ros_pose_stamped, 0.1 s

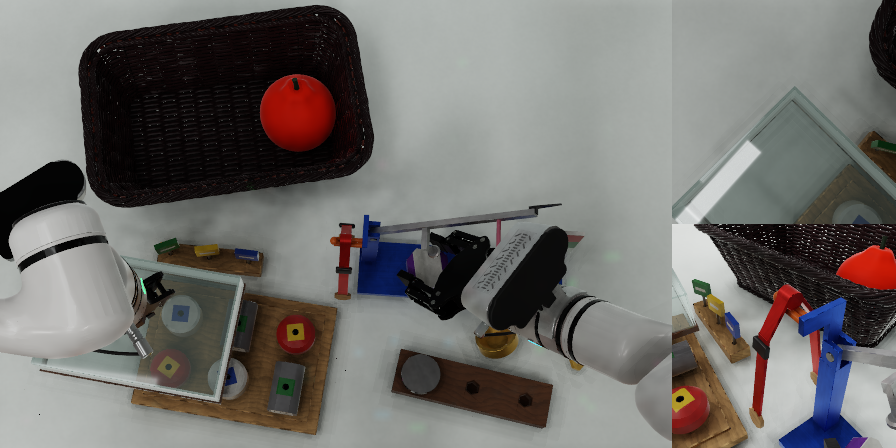R 346 -49 62, 45 57 -68, 78 -62 0, 44. L 277 236 115, 11 8 -99, 58 -82 0, 20. Camera 93 41 1025, 29 0 -96, 1 -100 0
right_pose: {position: {x: 0.3464, y: -0.0487, z: 0.0618}, orientation: {x: -0.825, y: -0.400, z: -0.359, w: 0.173}}
right_gripper: {position: 0.0438}
left_pose: {position: {x: 0.2770, y: 0.2356, z: 0.1152}, orientation: {x: -0.951, y: -0.303, z: -0.064, w: 0.021}}
left_gripper: {position: 0.0200}

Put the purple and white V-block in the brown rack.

right_pose: {position: {x: 0.3445, y: -0.0490, z: 0.0601}, orientation: {x: -0.825, y: -0.401, z: -0.358, w: 0.173}}
right_gripper: {position: 0.0000}
left_pose: {position: {x: 0.2838, y: 0.2690, z: 0.1140}, orientation: {x: -0.949, y: -0.308, z: -0.064, w: 0.021}}
left_gripper: {position: 0.0000}
